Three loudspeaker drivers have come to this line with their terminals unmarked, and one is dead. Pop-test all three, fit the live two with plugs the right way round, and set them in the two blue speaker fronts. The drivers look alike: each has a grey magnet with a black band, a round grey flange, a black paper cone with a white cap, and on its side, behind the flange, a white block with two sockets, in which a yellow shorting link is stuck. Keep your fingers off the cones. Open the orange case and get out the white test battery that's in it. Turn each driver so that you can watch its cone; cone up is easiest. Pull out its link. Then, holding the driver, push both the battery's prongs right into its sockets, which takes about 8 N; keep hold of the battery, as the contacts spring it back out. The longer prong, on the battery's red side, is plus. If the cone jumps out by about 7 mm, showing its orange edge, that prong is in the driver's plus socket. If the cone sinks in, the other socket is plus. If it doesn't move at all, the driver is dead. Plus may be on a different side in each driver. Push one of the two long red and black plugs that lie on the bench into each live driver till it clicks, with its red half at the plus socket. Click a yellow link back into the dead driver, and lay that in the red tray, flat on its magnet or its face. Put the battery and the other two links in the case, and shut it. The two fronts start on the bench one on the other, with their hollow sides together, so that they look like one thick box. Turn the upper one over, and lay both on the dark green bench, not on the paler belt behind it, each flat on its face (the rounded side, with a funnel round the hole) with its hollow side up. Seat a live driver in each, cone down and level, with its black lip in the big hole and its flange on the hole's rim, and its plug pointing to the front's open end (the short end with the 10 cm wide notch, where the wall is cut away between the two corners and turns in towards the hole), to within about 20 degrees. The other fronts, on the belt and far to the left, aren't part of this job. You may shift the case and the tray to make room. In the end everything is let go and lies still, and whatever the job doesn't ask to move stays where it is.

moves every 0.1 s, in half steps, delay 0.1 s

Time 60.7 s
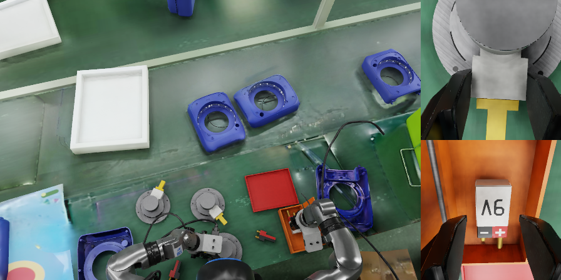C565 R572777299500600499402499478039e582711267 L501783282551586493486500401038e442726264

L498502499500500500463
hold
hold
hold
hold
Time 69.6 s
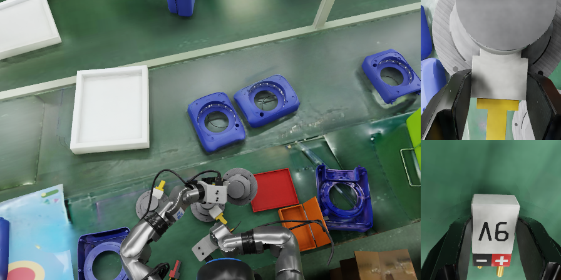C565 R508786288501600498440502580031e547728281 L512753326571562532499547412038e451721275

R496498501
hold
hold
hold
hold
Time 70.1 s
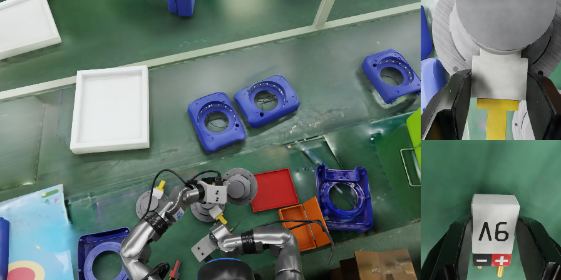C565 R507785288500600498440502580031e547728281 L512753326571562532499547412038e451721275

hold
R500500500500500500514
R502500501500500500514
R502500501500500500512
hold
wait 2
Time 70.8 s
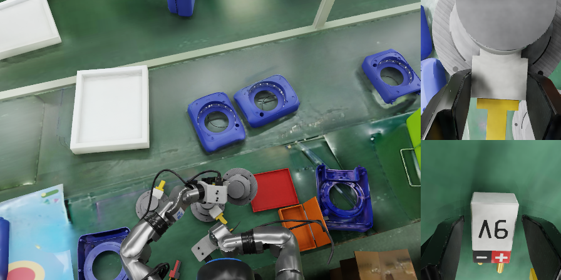C565 R507785288500600498440502580043e547727281 L512753326571562532499547412038e451721275

hold
R498470499499502502500
R499440498497504503500
R497436497497504503500
R507436487489510510500
R519432484485518517500
R518436488487518519500
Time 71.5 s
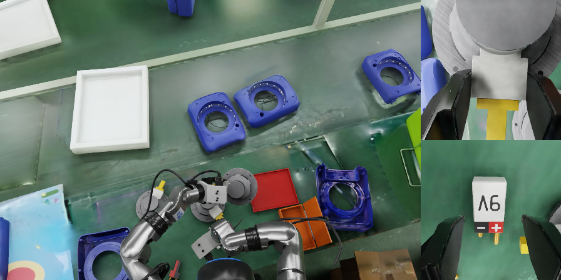C565 R508774289496600497443500582043e550723283 L512753326571562532499547412038e451721275

R527446484488516522508
R545452485490516524508e580478480
R549456488490516522500e581476474
R548462490492512523507
R552468497495514526507
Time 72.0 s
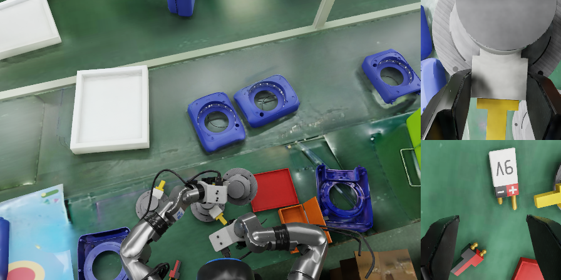C565 R519762287479597492458498591054e568718277 L512753326571562532499547412038e451721275

R555472504498514524500
R543466524505514528508
R538464543508516531508
R527472540507514522500
R507468552511512521500
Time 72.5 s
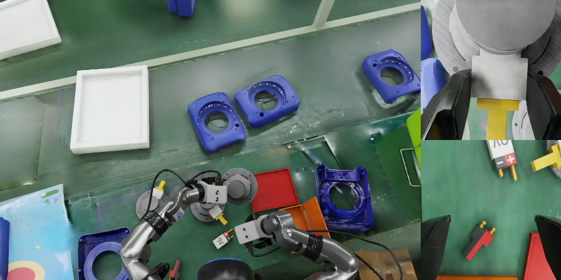C565 R531758291463593496470492595064e581717266 L512753326571562532499547412038e451721275

R493466564515514521500
R497470567514518518500
R502460565517516515500
R510450563522514510500
R514448557523512508500
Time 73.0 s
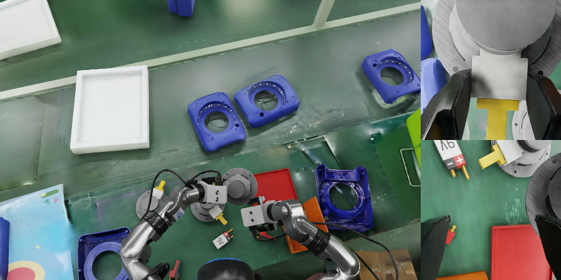C565 R531751304452587512481477595064e582716265 L512753326571562532499547412038e451721275

R511466536513508506500 L488518505493500488490
R506484516505504503500 L478536513486498476490
R505494505 L503542490483498471490
R503496503 L529532470486498476490
R503498503 L542522459491498481490
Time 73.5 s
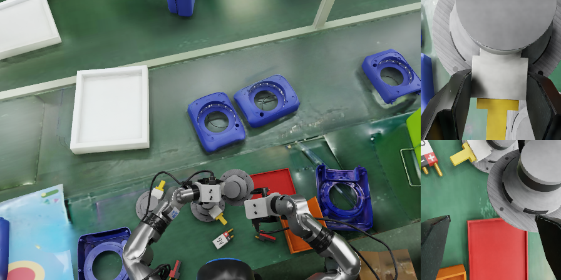C565 R532745310450584520485468594064e582715266 L512760325578555528505539408038e452726273

R503498503 L530510473493500488490
L525510476494498492490
L526512474494498492490
L527514468494500492490
L524512473494500492490
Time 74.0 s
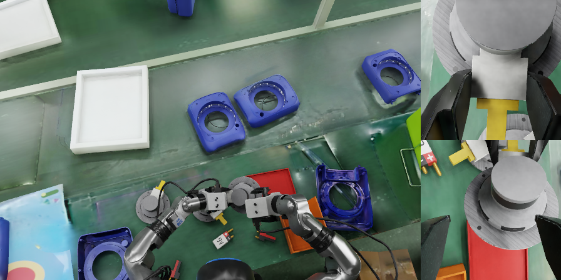C565 R532745310450584521486469594064e582715266 L518762320582550527510535407038e452730271

L520510478495500495490
L518510480495500495490
L515510481495500497490
L515510481495500497490
L516510479495500497490
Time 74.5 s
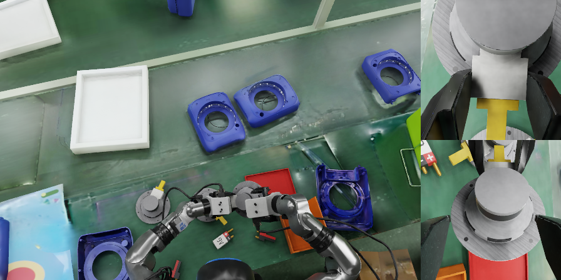C565 R532745310450584521486469594064e582715266 L521763317583549527511533406038e453732270

L513510481495500495490
L508508486
L505506489
L504502491
L504504491
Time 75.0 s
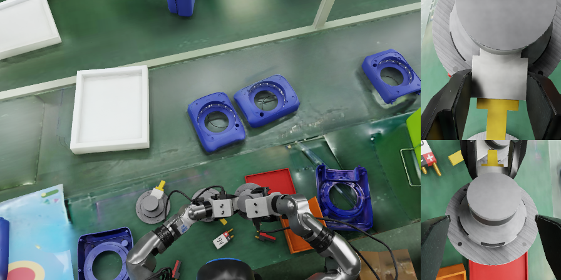C565 R532745310450584521486469594064e582715266 L522764316583548527513532406038e453733270

L504504491
L504502493
L503502495
hold
hold
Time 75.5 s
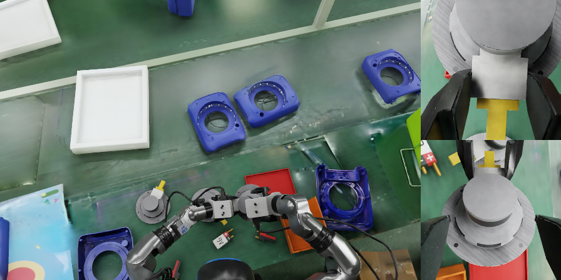C565 R532745310450584521486469594064e582715266 L523765315584547527512531406038e453733270

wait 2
R493518502499500504500
R486532505500500506500
R486540507
R492528506
R493522504
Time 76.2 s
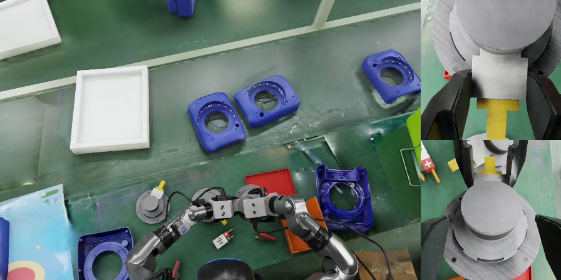C565 R530750311447582520487468594064e581718266 L523765315584547526512531406038e453733269

R491522504
R491522504500500500500
R495518505
R493516504
R491518502
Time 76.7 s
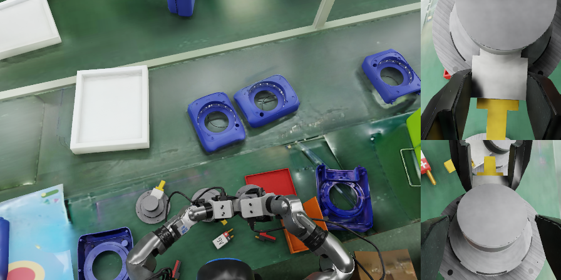C565 R528753312447582520487469594064e580720266 L523765315584547526512531406038e453733269

R491518504
R493514504
R495510503
R496504501
R496502501502500501460
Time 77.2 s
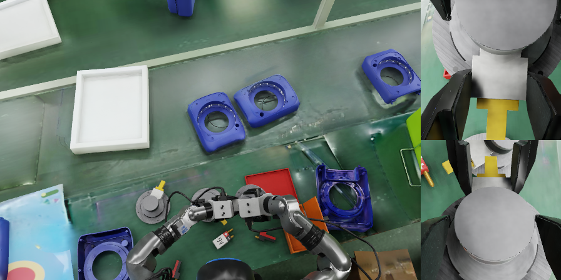C565 R527755312447582520488469594064e579721267 L523765315584547526512531406038e453733269

R496502499502500501460
R496502499502500501460
R498502499502500501460
R498502501502500501460
R498500499
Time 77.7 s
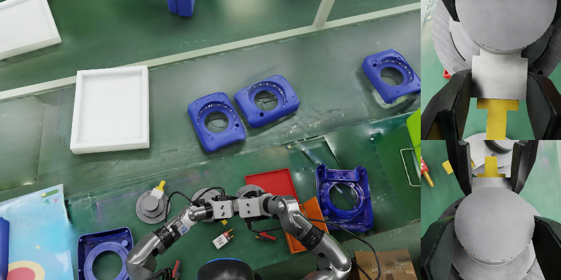C565 R527756312447582520488469594052e579721267 L523765315584547526512531406038e453733269

hold
hold
hold
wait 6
L500498500500500500514
L500498500500500500511
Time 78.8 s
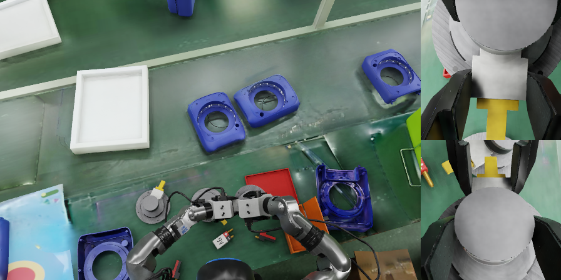C565 R527756312447582521488468594052e579721267 L523765315584547527512531406039e453733269

L500498500500502500509
L496506501
L496508501
L498506499
L475490491
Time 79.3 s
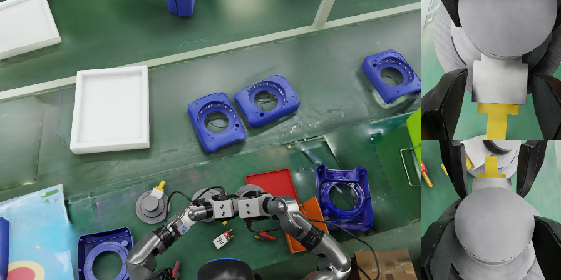C565 R527756312447582521488468594052e579721267 L523764315585546526512531406048e453733269

L457480484
L457474482
L468490487498502499482
L470506494498500501482
L471514499499500502491
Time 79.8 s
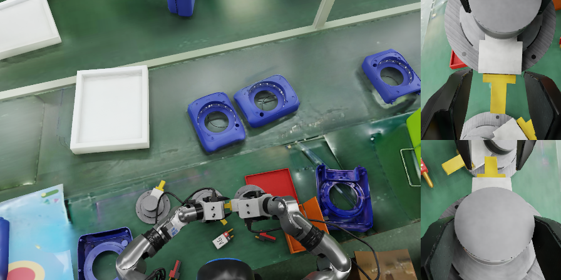C565 R527756312447582521488468594052e579721267 L515762313584548526511531406031e447730266

L473514501
L477512502
L479512501
L479510501
L479510501499498502500
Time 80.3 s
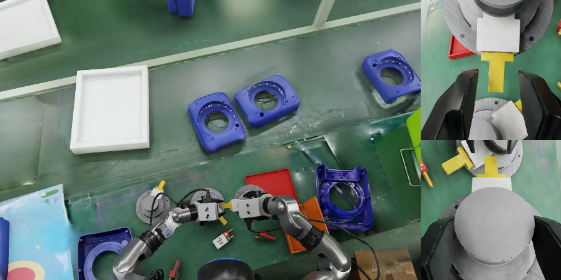C565 R527756312447582521488468594052e579721267 L511764313584548525511531406031e445730265

L479510503
L485510502
L489508501
L492506500
L494504498
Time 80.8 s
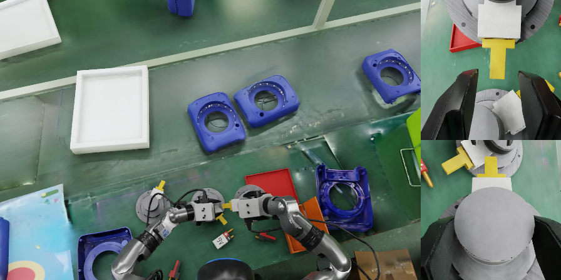C565 R527756312447582521488468594052e579721267 L509765313583549526511532406031e445730264

L494504500
L494504500
L496502501
hold
hold
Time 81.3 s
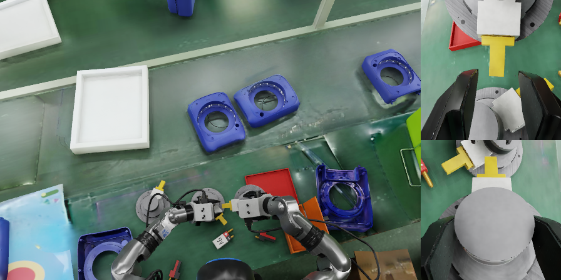C565 R527756312447582521488468594052e579721267 L508765313583549526511532406031e445730264

hold
L508506502
L515508506502500501500
L519510507
L517510507502500499500
L511504505
L513504506
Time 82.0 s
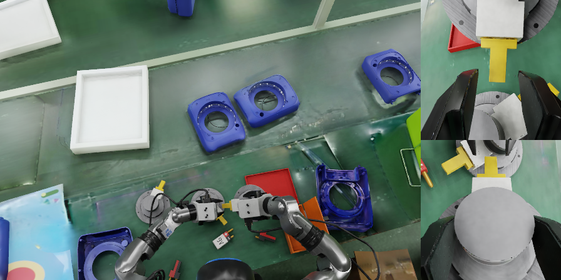C565 R527756312447582521488468594052e579721267 L511767314583548527511532406031e447732265

L515506504
L517506505
L514504504
L510502503
L506500500
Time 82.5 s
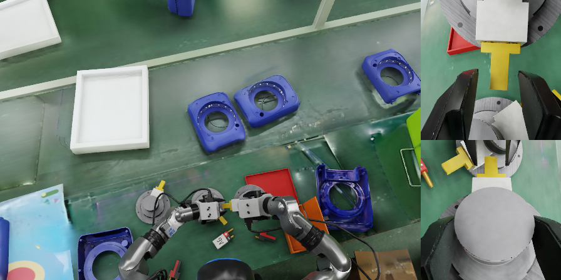C565 R527756312447582521488468594052e579721267 L513768315583548527512532406031e448733266

L506498500502500501469
L506496500502500501469
L504498499502502501484
L504498499502502501488
L504498499500502500488
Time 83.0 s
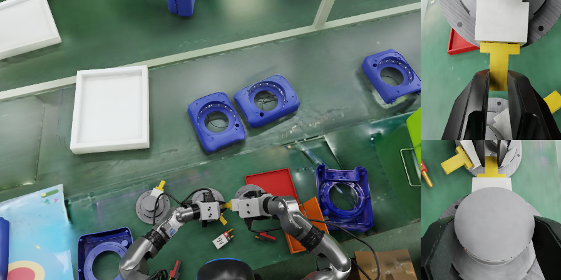C565 R527756312447582521488468594052e579721267 L513768315583548527512532406013e449733266

L502498499500500500488
hold
hold
hold
hold
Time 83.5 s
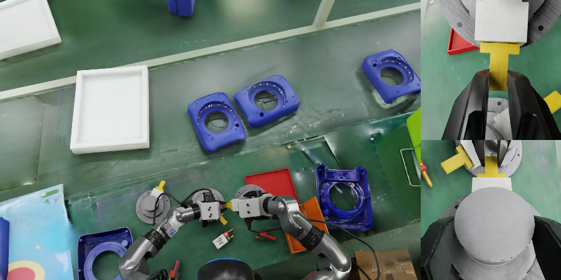C565 R527756312447582521488468594052e579721267 L513768315583549527512533406013e449733266

R501500502 L494506500
R503500503501500498490 L483512502499498502490
R507500506 L477516502
R509500504501504496490 L474520504497496505490
R511502507501506496490 L470524504494494507490
R513502507501506496490 L472524505494494509490
